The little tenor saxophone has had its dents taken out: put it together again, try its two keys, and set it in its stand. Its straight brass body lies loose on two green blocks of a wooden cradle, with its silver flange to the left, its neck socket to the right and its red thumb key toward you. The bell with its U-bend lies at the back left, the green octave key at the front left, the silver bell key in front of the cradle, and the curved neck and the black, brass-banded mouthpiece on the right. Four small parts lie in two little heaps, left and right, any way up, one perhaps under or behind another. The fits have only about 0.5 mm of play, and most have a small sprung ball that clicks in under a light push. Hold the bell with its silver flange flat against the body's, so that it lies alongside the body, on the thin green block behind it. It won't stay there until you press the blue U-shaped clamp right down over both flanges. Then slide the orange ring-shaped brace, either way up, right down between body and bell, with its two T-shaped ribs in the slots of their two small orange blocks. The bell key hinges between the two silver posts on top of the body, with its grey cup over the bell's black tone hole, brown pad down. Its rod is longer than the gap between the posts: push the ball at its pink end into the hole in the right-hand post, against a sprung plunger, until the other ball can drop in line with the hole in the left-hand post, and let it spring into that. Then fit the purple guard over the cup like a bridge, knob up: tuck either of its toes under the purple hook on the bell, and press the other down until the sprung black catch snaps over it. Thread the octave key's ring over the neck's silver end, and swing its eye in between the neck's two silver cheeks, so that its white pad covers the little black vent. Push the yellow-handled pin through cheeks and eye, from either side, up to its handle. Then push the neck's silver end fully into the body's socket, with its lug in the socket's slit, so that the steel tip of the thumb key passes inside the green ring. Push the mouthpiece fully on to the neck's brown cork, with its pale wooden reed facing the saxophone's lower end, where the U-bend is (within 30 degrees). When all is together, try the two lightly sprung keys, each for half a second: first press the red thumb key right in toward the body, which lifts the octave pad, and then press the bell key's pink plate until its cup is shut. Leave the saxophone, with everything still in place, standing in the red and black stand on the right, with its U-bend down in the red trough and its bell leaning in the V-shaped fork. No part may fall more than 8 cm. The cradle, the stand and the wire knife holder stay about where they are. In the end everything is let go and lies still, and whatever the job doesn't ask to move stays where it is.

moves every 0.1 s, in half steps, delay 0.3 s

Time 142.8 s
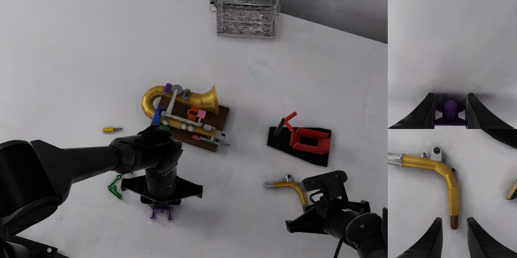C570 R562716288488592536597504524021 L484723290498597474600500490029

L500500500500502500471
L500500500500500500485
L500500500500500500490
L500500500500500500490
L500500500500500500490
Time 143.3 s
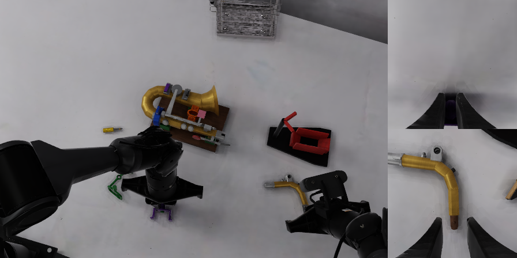C570 R562716288488592536597504524021 L484723290498597474600499490010

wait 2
L499474509503498497490
L497450516504496494490
L499438528512494481490
L501438540520492472490
L502446548526490465490
L509450554530490460490
L511450555533490461490
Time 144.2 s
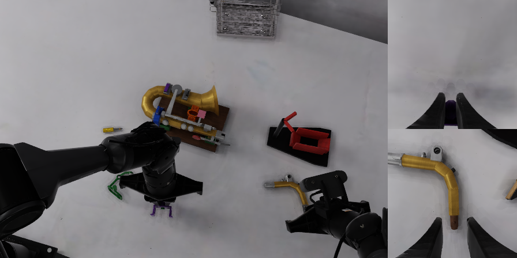C570 R562716288488592536597504524021 L484716292504597478599494491010

L512450557533490461490
L512450557536492464490
L511450560538492463490
L509448562539492467490
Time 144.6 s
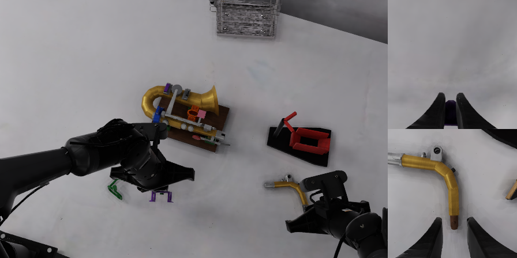C570 R562716288488592536597504524021 L485709299523597493597476493010

L508446565541490466490
L510446569542490470490
L508448571545490471490
L510450571546490475490
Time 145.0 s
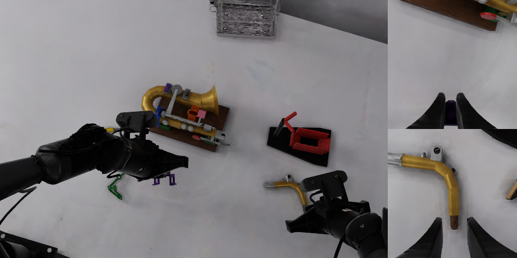C570 R562716288488592536597504524021 L486703307541591512591460490010

L510450571547492477490
L510452575548490481490
L508454578550490485490
L507460580551488488490
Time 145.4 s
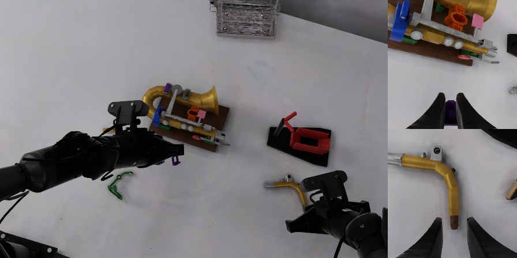C570 R562716288488592536597504524021 L487697316551579533586451484010

L505468581550486493490
L505476579551486499490
L506478576551486501490
L505482575551486505490
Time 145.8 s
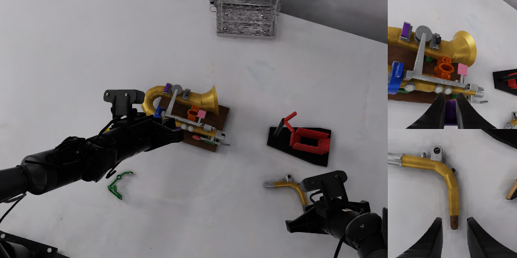C570 R562716288488592536597504524021 L489691328555564554583450475010

L505482575549484506490
L506480553535488503490
L507478549533488503490
L508480546531490504490
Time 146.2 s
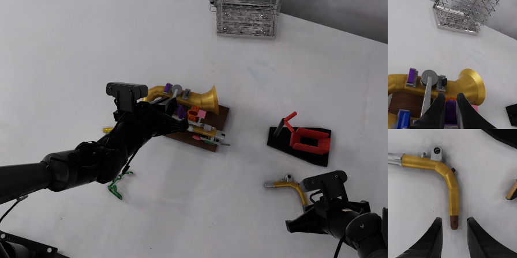C570 R562716288488592536597504524021 L489691339549549572586459469010

L508480546531490504490
L506480534524492502490
L506488523519494500490
L506494517515496499490
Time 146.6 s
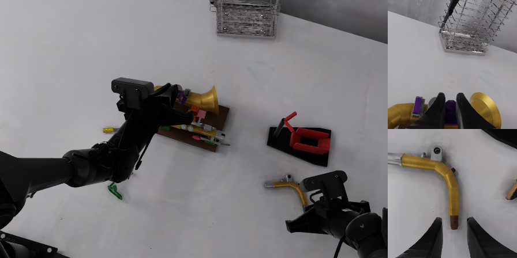C570 R562716288488592536597504524021 L490691346543538582589468468010

L506498517512496498490
L505498515511496496490
L507498514511498496490
L509498514511498496490
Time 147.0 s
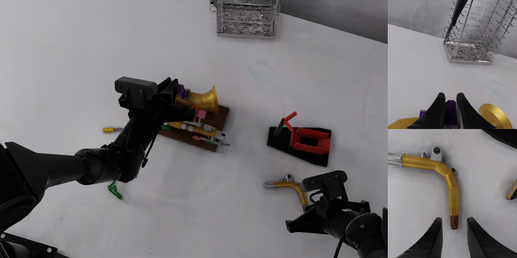C570 R562716288488592536597504524021 L490693350539533586591473468010

L511494513509500497490
L512488509509500495490
L511482507507500495490
L510482505507500495490
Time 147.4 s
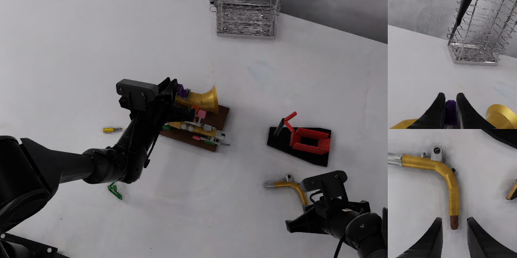C570 R562716288488592536597504524021 L489695351537531588592475470010

L510482505507502495490
L508482506504500494490
L506486504
L503490503
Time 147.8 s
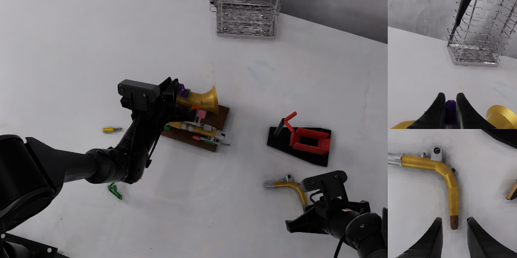C570 R562716288488592536597504524021 L490696351537529588592476469010

L503494501
hold
hold
hold
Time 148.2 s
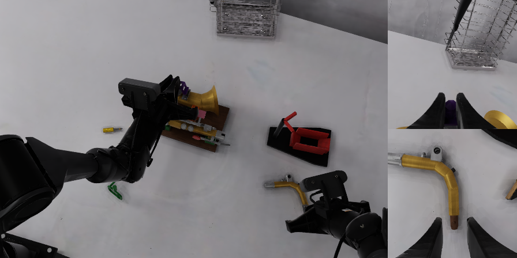C570 R562716288488592536597504524021 L490694352538527589592475469010

hold
L497504503
L496508506
L494508506
L497514503
L496518501
L494516502
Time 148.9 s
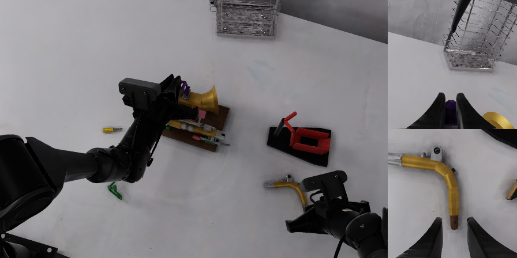C570 R562716288488592536597504524021 L491694352539526588591474468010

L496512501
L494514502
L492518503
L492518503
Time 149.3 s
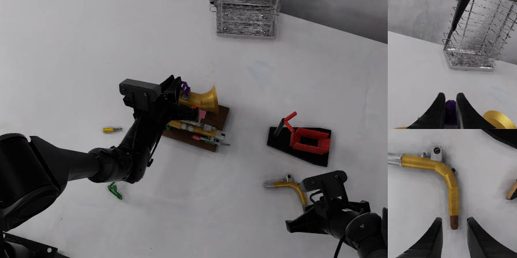C570 R562716288488592536597504524021 L491695352539526588591474468010

L492516503
L492512503
L492512501
L492512501
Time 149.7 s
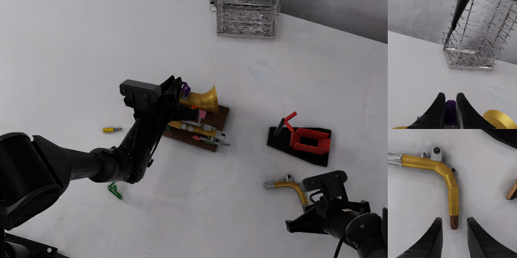C570 R562716288488592536597504524021 L491696352539526588591473468010

L492512503
L492510503
L494508500
L496506499
L497504499
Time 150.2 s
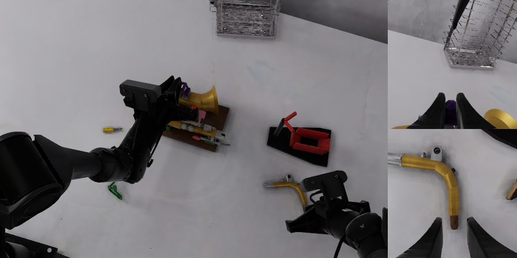C570 R562716288488592536597504524021 L491696353539526588591474468010

hold
hold
hold
L497502499501498504490
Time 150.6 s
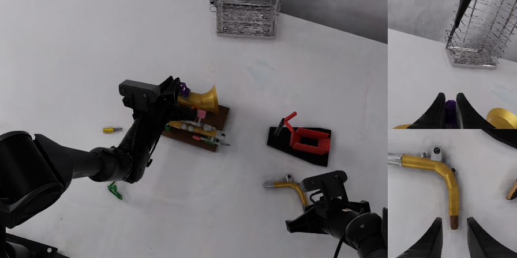C570 R562716288488592536597504524021 L490697353538527589591474468010

L495504498504500505490
L495502498504500505490
L496502499
L503504497505500515490
L506506494509500525490
L511506494511498532490
L508508497513496536490
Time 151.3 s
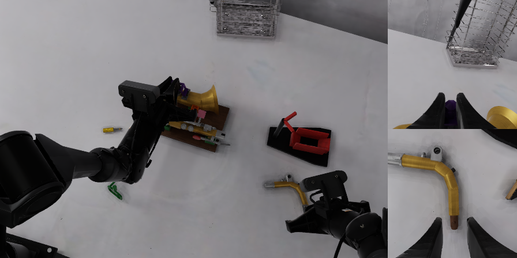C570 R562716288488592536597504524021 L490697353538526589592476468011

L504516499510498535490
L503522497504498530490
L502528493499500522490
L499536492493500517490
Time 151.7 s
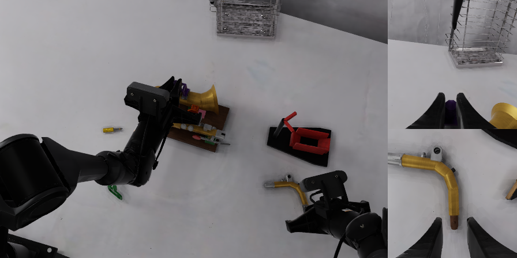C570 R562716288488592536597504524021 L492696352534525591594491467011

L497538491491500512490
L497538491491500510490
L497538492491500510490
L497538491489500510490
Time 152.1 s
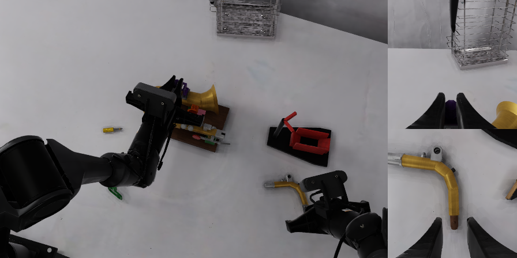C570 R562716288488592536597504524021 L492696352532524592594500467011

L497538491489500510490
L497538491488500508490
L497536492490500508490
L497532492492500507490
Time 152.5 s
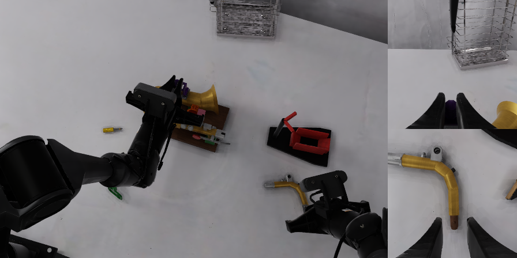C570 R562716288488592536597504524021 L492696352532523592594501467011

L497532492492502507490
L499532492490502508490
L499532492490502508490
L496528495487500500490
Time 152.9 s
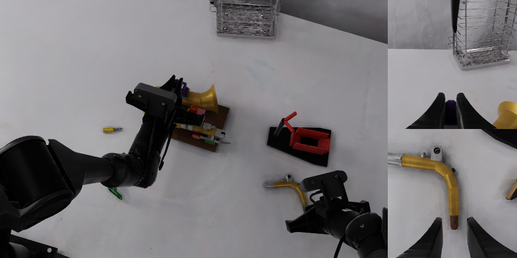C570 R562716288488592536597504524021 L492696352531523592595501468011

L494526500482500491490
L492524503478500486490
L492520503474500482490
L493516505476502481490
L495512504479502484490
L495506504481502481490
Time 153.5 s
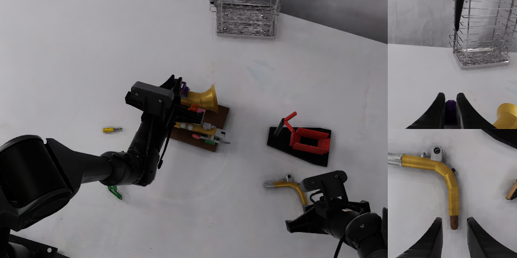C570 R562716288488592536597504524021 L491696353532525591595494469011

L497502503480500479490
L498502501484500484490
L501496497490502491490
L506490494494502496490
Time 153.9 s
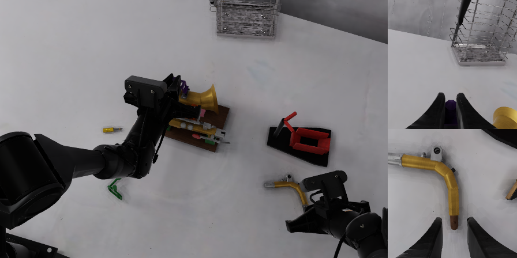C570 R562716288488592536597504524021 L491697354534531589594481471011

L508488493
L505482496
L503478501
L501474504
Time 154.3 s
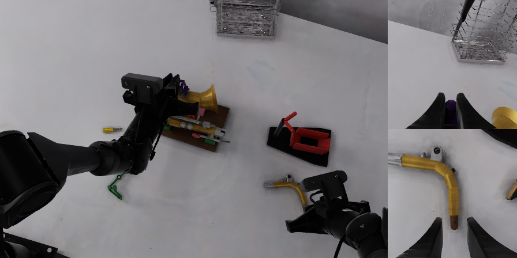C570 R562716288488592536597504524021 L490698355535534587593476472011

L501474504
L503476503
L502476506505500496490
L502476506505498496490
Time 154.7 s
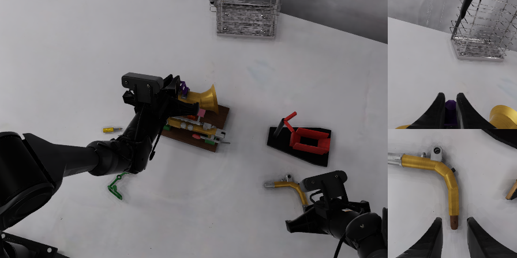C570 R562716288488592536597504524021 L490698354536537586593476472011

L502476506505498496490
L502476506505500496490
L502478506505500496490
L502478506504498494490
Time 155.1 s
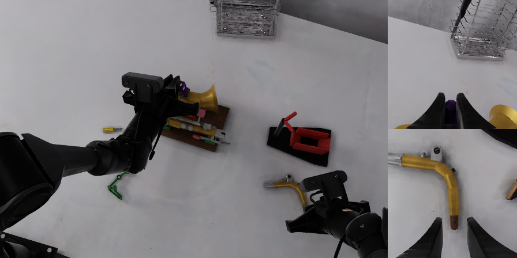C570 R562716288488592536597504524021 L490698354536537586593476472011

L500482506505498496490
L499484504
L499488504
L499490504
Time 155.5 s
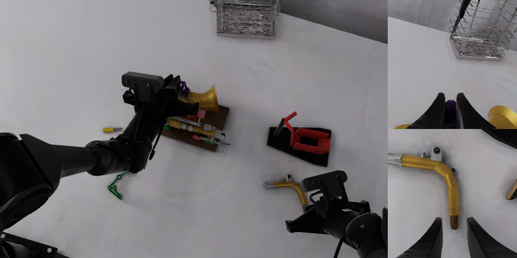C570 R562716288488592536597504524021 L491697354536537586593475472011

L501494502
hold
hold
hold
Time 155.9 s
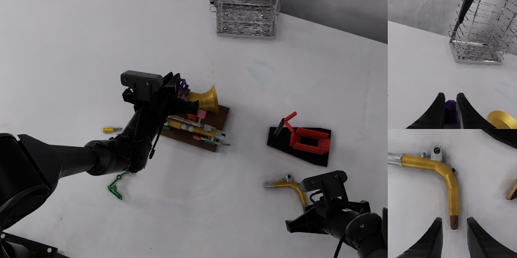C570 R562716288488592536597504524021 L491695354536535586593475472011

hold
L502498495504500499490
L502496489509500497490
L501494485513500495490
L501500478513502495490
L501508478509502497490
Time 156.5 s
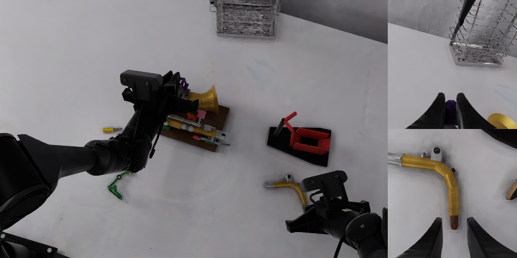C570 R562716288488592536597504524021 L490694355535533587593475472011

L503514484
L504516488
L505518490497504503490
L505520490498504505490
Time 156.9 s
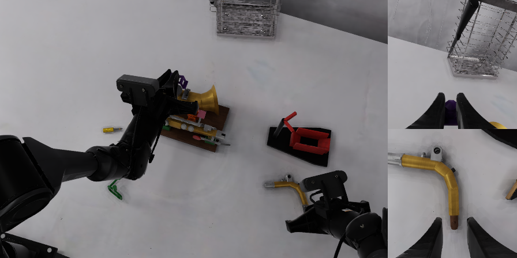C570 R562716288488592536597504524021 L490691354535524590592473471011

L504520488498504505490
L503516490497504503490
L502510495
L501504497
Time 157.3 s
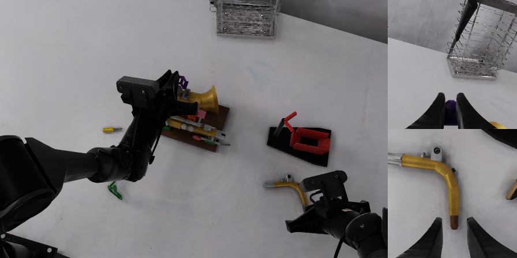C570 R562716288488592536597504524021 L490692353535524590592474471011

hold
hold
hold
L497506503
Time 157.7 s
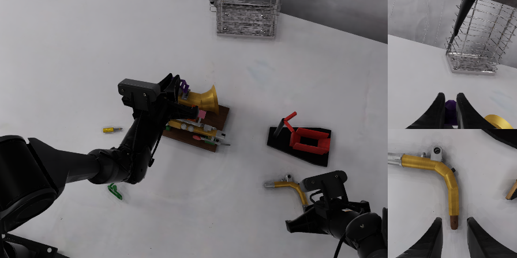C570 R562716288488592536597504524021 L490693352536525590592474470011

L493512505
L494516502
L498516501
L497508503
hold
L497502503
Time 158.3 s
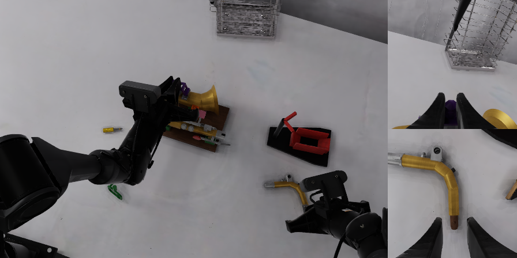C570 R562716288488592536597504524021 L491695352537526589592474469011

L495506504
L495506504
L495504504
L497504503
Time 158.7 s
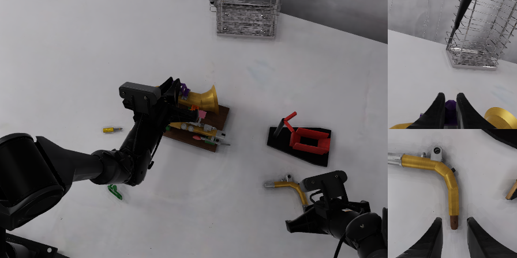C570 R562716288488592536597504524021 L491696352537525589592474469011

L496504501
L496504501
L496504501
L496504501
